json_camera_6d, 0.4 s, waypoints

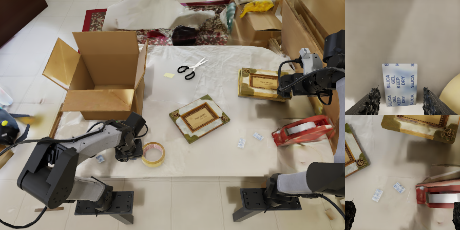R 396 -80 688, -2 11 99, 100 -3 3, 94. L -167 170 881, 0 48 88, 98 -17 9, 41. Camera 844, -1 -55 -84
{"right": {"position": [0.396, -0.080, 0.688], "rotation": [-0.031, -0.994, 0.106, 0.999, -0.028, 0.026], "gripper": 0.094}, "left": {"position": [-0.167, 0.170, 0.881], "rotation": [-0.192, -0.863, 0.468, 0.981, -0.171, 0.088], "gripper": 0.041}}

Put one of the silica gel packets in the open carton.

{"right": {"position": [0.396, -0.080, 0.688], "rotation": [-0.031, -0.994, 0.105, 0.999, -0.029, 0.026], "gripper": 0.094}, "left": {"position": [-0.167, 0.170, 0.884], "rotation": [-0.200, -0.861, 0.468, 0.980, -0.171, 0.103], "gripper": 0.041}}
